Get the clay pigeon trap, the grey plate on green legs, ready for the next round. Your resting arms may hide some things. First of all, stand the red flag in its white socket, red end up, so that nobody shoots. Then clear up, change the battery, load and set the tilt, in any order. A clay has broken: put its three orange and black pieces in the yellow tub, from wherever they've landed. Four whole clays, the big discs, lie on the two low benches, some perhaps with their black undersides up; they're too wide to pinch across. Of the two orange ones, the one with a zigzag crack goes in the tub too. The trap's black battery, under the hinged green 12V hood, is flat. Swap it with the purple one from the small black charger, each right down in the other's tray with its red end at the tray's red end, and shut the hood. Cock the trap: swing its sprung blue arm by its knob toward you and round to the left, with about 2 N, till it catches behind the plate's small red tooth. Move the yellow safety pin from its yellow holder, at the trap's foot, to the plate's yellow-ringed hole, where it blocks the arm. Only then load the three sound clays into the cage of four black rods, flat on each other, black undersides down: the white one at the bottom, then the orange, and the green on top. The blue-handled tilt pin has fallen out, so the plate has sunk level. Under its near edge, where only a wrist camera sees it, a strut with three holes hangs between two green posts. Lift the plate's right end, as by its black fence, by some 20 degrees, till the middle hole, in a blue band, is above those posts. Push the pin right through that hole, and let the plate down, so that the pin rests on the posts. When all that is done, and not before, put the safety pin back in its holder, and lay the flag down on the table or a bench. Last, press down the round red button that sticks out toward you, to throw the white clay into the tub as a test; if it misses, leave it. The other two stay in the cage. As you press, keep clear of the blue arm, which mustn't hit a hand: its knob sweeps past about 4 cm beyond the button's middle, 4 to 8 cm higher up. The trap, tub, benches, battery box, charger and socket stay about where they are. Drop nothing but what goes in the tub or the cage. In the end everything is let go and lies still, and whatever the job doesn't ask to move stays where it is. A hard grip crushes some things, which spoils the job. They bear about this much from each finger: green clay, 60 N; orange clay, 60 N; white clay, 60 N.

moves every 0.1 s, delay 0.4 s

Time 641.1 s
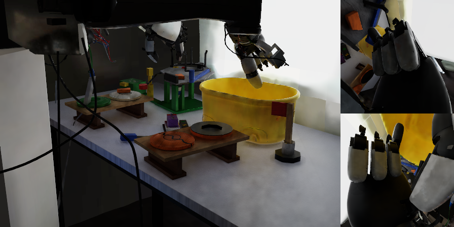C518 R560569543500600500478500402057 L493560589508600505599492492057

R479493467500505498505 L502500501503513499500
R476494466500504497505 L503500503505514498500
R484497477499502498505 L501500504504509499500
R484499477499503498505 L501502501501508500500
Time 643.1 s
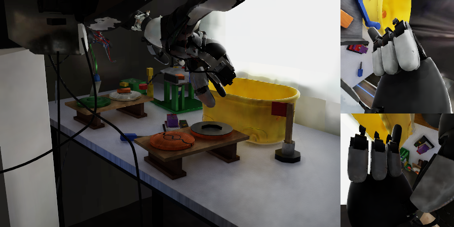C518 R525570502506600506456508410067 L498563589519598506565492425057

R491515465495500501500 L510503501502514503500
R495514466495499500500 L509509499501510503500
R497513470496499501500 L506514499500507502500
R498512471495498501500 L504515499500506502500
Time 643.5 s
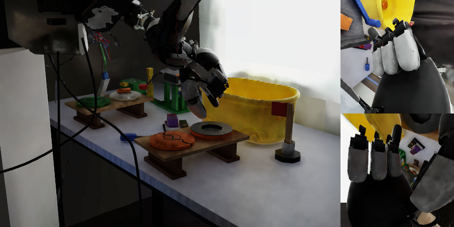C518 R519575491503600506455507411068 L501563590517598506551496414057

R500510476496499501500 L502514499500505502500
R503505485497500499500 L502508498
R505502492 L501509498
R503500497 L500510498
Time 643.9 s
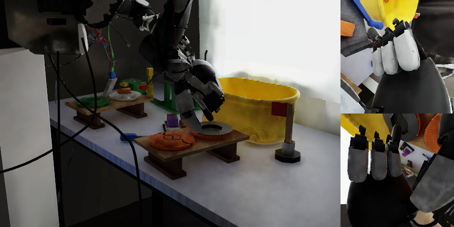C518 R515580481499600503456503410068 L503566590515599505540499408057

R503500498 L499511499
R502500499 L499510500
R502500499 L500509500
L500509500
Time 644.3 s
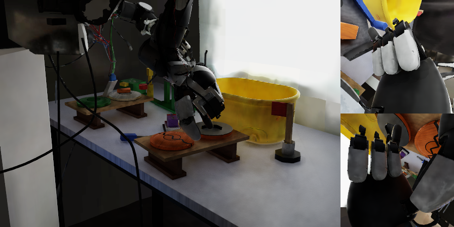C518 R515582476499600500457500410068 L504570590514599505536499407057

L500509499
L500506500
L500503500
L500502499
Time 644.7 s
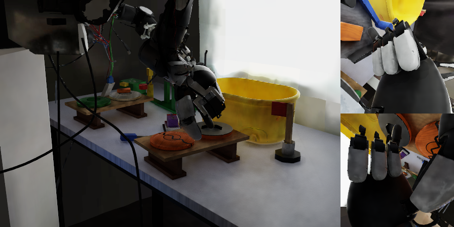C518 R515582476500600500457500410068 L504574590514599505536500407057

L500502499
L500502500
L500502500
L500502499
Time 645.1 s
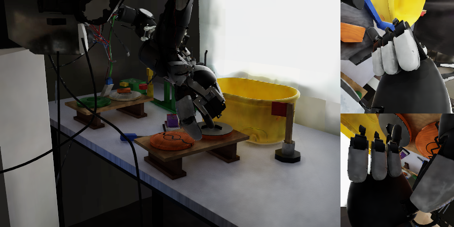C518 R515582476500600500457500410068 L504575590514599504537499407057

L500502499
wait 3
L500500500501500500460
L500499500501500500460
L501498498500500500460
L501497496498501500468
L500497497498501500468
L500497498499500500468
L500497498
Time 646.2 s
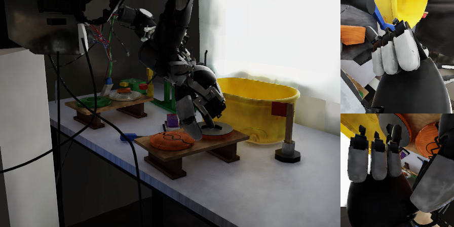C518 R515582476500600500456500410068 L504575591514599507538501407036

L500497498
L499498499
L500498501
L500498502
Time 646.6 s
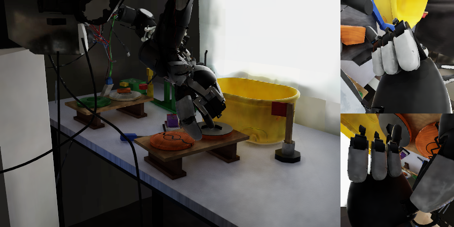C518 R515582476500600500456500410068 L504575591513599506538501407036

L500499502
hold
hold
hold
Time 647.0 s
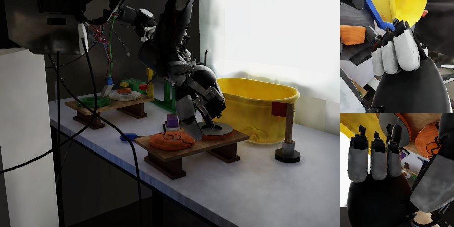C518 R515582476500600500456500410068 L504575590513599505537500407036

L499478500
L499456499
L504450484499501497490
L507459470499502497490
L517476469499503498490
L529485473500503497490
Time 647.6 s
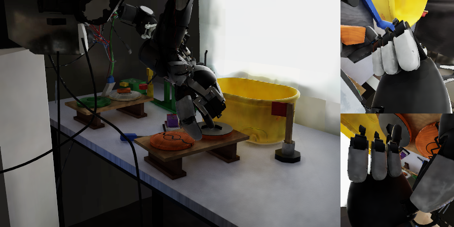C518 R515582476500600500456500410068 L503571590511599505537501407036

L535492479500502498490
L537499480
L538506480
L538510480501500499490
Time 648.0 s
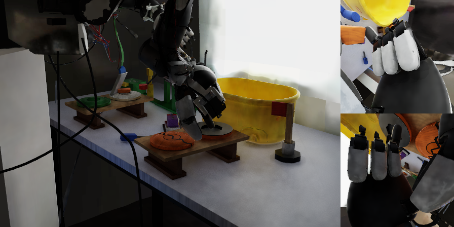C518 R515582476500600500456500410068 L507557581513599503536498407036

L536515479
L532517480501500501490
L526517482
L522514485
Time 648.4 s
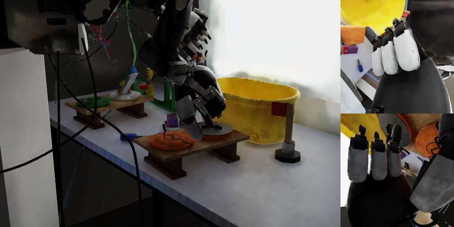C518 R515582476500600500456500410068 L520557575515599503535497407036

L513509490
L511507492
L510507493
L509508495
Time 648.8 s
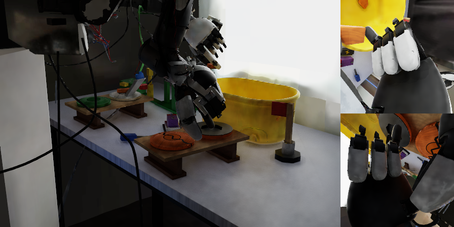C518 R515582476500600500456500410068 L531563569514599504536499407036

L508507493500499500490
L507505494
L507505495
L506505495
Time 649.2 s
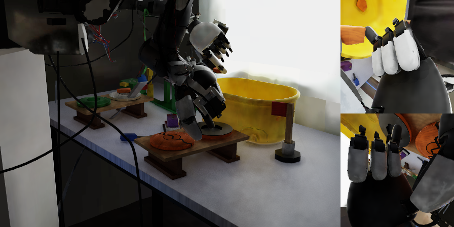C518 R515582476500600500456500410068 L535566567514599504536499407036

L507505495
L505503496
L503502497
hold
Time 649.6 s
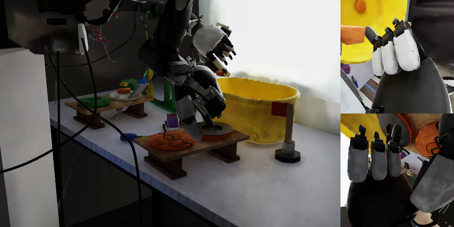C518 R515582476500600500456500410068 L537568565514599505537499407036

hold
hold
hold
R492508502500501500474 L500500500501500501523
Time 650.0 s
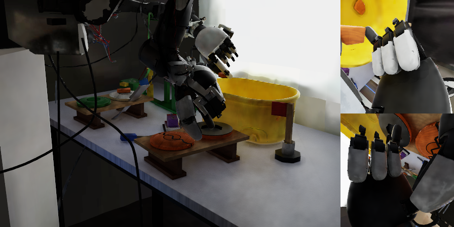C518 R515582476500600500456500410068 L538568564514599504537499407036

R483516505500501500474 L500500500501500501523
R481524506501501503481 L500500500500500500519
R485528505501500504493 L501499500500500500512
R493518502 L492489508500500501508
R496509500 L484479516501500501506
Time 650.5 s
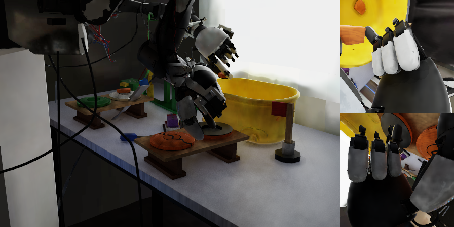C518 R516583476504600499456501410059 L538569564513599505537499407038

R497503500 L481474521501500500505
R493501503 L478475524501500500505
R488500506 L476476524
R483501508 L475476523
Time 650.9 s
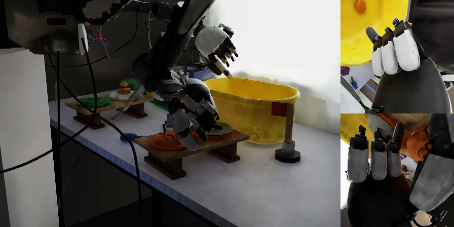C518 R512590477501600500455500411047 L537567565513599505536500407048

R479501510502500503500 L474477525
R479501510502500503500 L472480526501501499500
R479501510 L472482526
R477501511501500503500 L471486527
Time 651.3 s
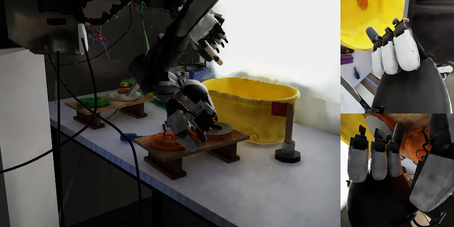C518 R511591477503600498455500411047 L530557572512599505536500407049

R475501511501500503500 L470489529500501499500
R475502511501499504500 L470491529
R475502511501499505500 L469499529499501500500
R475502510501499504500 L468505529
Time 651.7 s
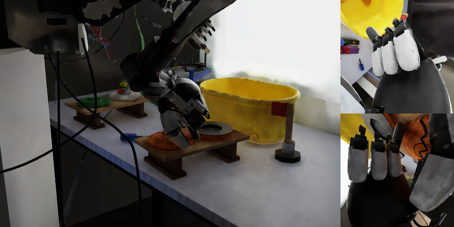C518 R507590480504600498455501411047 L520550580514599506534501406049

R474503510501499504500 L467509526498500501500
R479503507501499505500 L466514522497500501500
R485503504501499505500 L465518517497500501500
R489503502500499505500 L464521514498500502500
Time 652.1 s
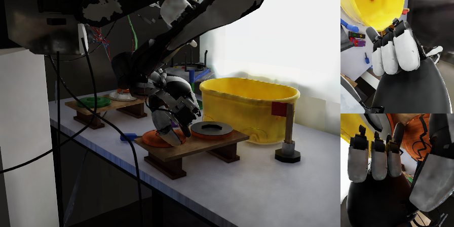C518 R501590483506600499454501411047 L509547590516599505531500405049

R493492502500499504500 L463521512498499503500
R496481502500499504500 L463522509498499504500
R500472502 L464522507498499503500
R515478506501499498500 L463522505499498504500
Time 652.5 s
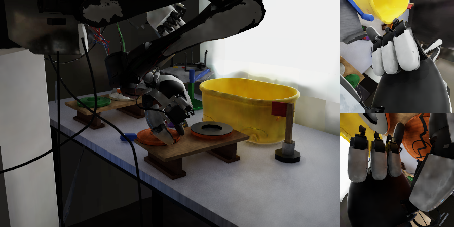C518 R498590485505600500454502411047 L499552596516599502530498405049

R525487510502498496500 L462522504499498505500
R529494511502498496500 L463521503499498505500
R533493507498498495500 L463521503500498505500
R534492504495497495500 L462520502500498506500
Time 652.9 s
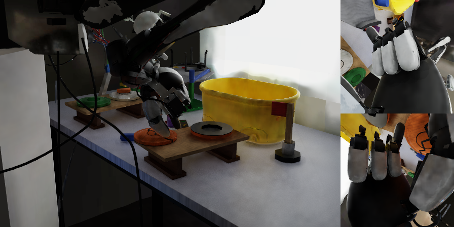C518 R496585486499600499455499410047 L487560599513599500530496405049

R533490505494496496500 L462520502500498506500
R524490501492496497500 L462519501500497506500
R514490497490496499500 L461519500500497507500
R505491495491496501500 L463517499500498507500
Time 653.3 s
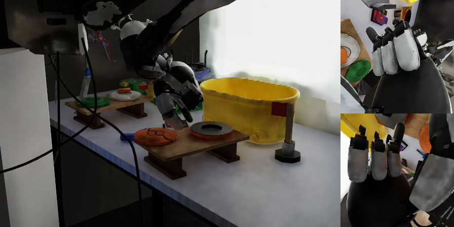C518 R505582489503600498459500409047 L474569599509600500531497405049

R500491494490496503500 L477509500500498505500
R498492491488495503500 L490503500499499503500
R495493492489495505500
R495494492490494505500
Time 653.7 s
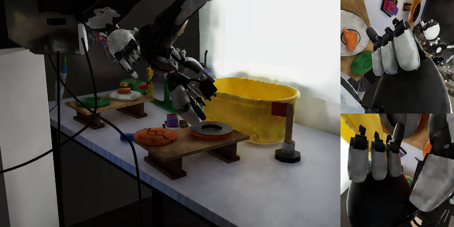C518 R513579488507599484465488407047 L461576600503600501533500406049

R496496492489494506500
R498497491488495507500
R498498494486495507500
R499499496485495507500
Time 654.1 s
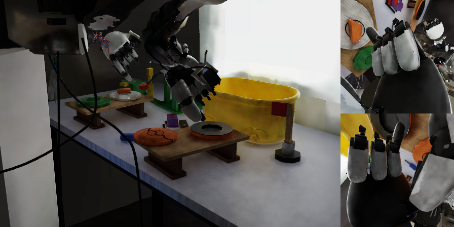C518 R512577483507593464477467409047 L457577600500600501534500406049

R498498503484494507500
R497498508483495507500
R495496516482495506500
R493496521482495505500
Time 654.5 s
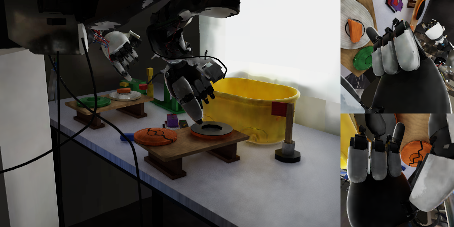C518 R511576478503584446488447416047 L457577599500600500534500406049

R491495527481494504500
R489496530481495503500
R488498534480495502500
R487499536480496501500
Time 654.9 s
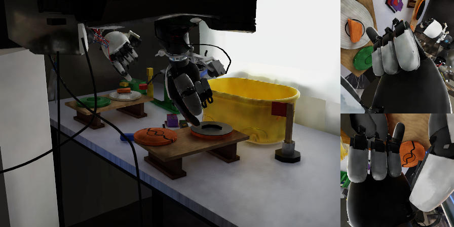C518 R510576480498571430496430429047 L457577599500600500534500406049

R488503535481497500500
R490506531484497499500
R491507525487497500500
R493504515492498500500
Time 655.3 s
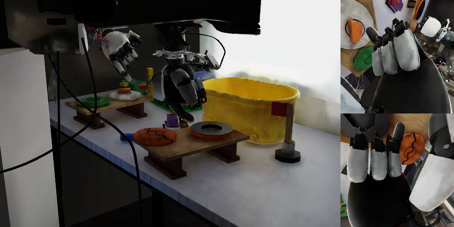C518 R507574491499548412501412452047 L457577599500600500534500406049

R496505511493499500500
R498505510493500499500
R500506510494500499500
R498505509495499499500
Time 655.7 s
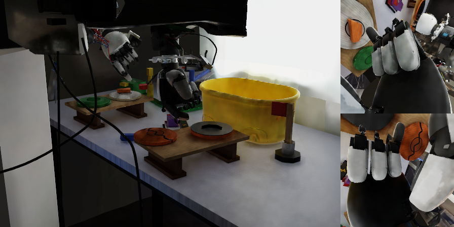C518 R505575499501533406502406467047 L457577599500600500534500406049

R498505508495500500500
R499505508494500500500
R499505508494500499500
R498504506496500499500
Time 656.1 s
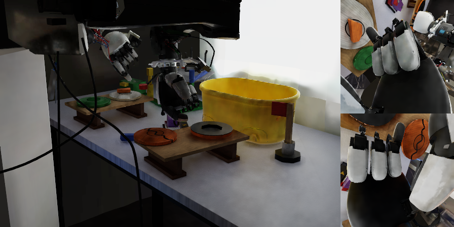C518 R504577502501525403501403475047 L457577599500600500534500406049

R498502503
hold
hold
hold
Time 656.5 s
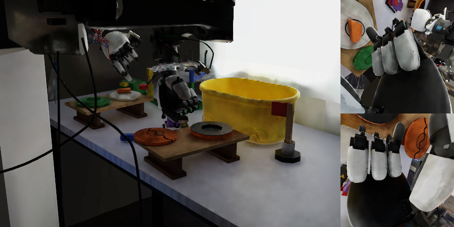C518 R504579505501519402500402481047 L457577599500600500534500406049

hold
R488508503503497501500
R476516505506495501500
R468521507508493501500
R465521507509492502500
R466520507509492502500
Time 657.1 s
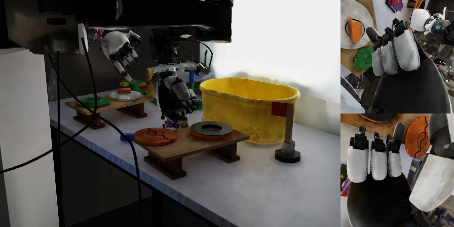C518 R504579505501518402500402482047 L457577599500600500534500406049

R468519506508492502500
R478513504505494501500
R481511498504495501500
R484510494504496501500
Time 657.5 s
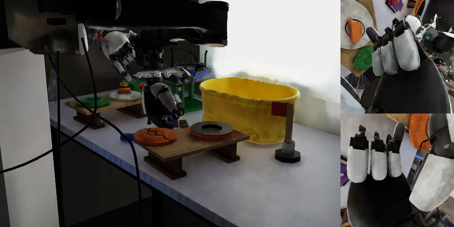C518 R494586508507528404502404472047 L457577599500600500534500406049

R486509493503496501500
R492505491502498501500
R498502490
R500500489
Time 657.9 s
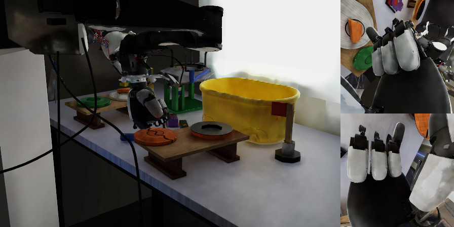C518 R486591509513535407504406465047 L457577599500600500534500406049

R502500490
R502500491
R502500491
R502500490
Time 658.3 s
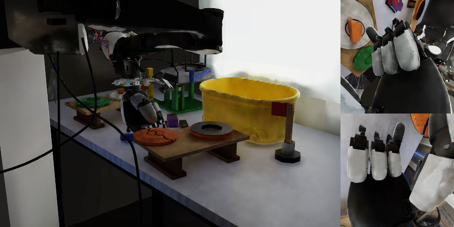C518 R483593506515537408507407463046 L457577599500600500534500406049

R502500493
R501500496
hold
hold
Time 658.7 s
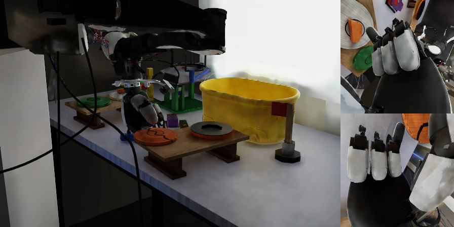C518 R483593503515537408506407463046 L457577599500600500534500406049

hold
R500500499500500500460
R500500499500500500460
R500500500500500500467
R500500500500500500486
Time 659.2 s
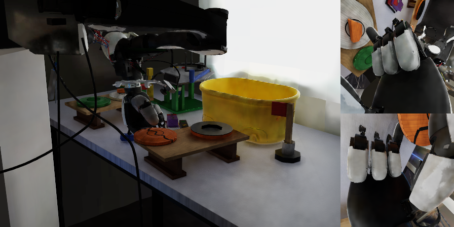C518 R484593501515537408506407463046 L457577599500600500534500406049

R500500500500500500488
R500500500500500500488
R500500500500500500488
hold
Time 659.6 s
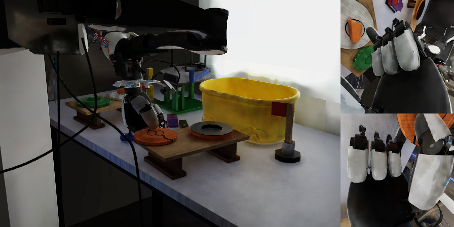C518 R484593501515537408506407463015 L457577599500600500534500406049

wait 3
R500480500
R500460500
R510454506502497501490
R521460512505494501490
R532464517508492501490
R538463520509491501490
R536469521508492500490
R532475520507494500490
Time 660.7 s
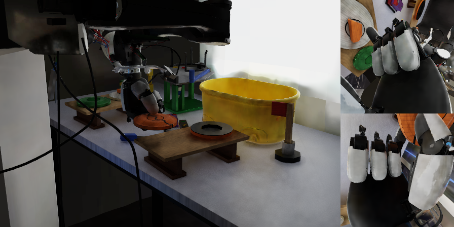C518 R486580503519539410510408462014 L457577599500600500534500406049

R528480519506495501490
R527482521505496501490
R528482523505496501490
R527483523505495501490
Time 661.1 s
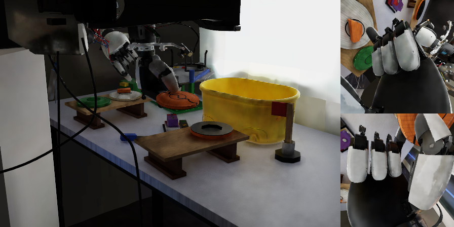C518 R499569511532548418518412455014 L457577599500600500534500406049

R527484524505496501490
R528486525504496501490
R527486525504496501490
R527487526503497501490
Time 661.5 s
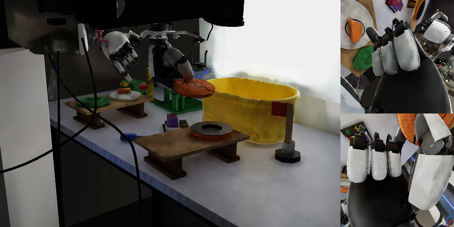C518 R507563518537553424523415452014 L457577599500600500534500406049

R527488527503497501490
R526490527503497501490
R526491528503498502490
R526492529502498502490
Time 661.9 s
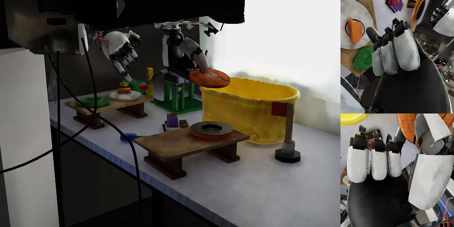C518 R518558527543557430528418450014 L457577599500600500534500406049

R526493529502498502490
R525495529502498502490
R523496529
R521497527501500501490
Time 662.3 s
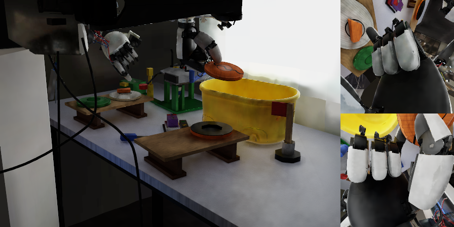C518 R528555537545560434533420450014 L457577599500600500534500406049

R514498521501499501490
R510501516
R508503514
R508503513500500501490
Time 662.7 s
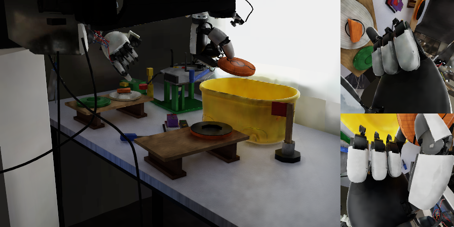C518 R538554547547562437536422450014 L457577599500600500534500406049

R506503511
R505502509
R504502508
R503502508500499501490
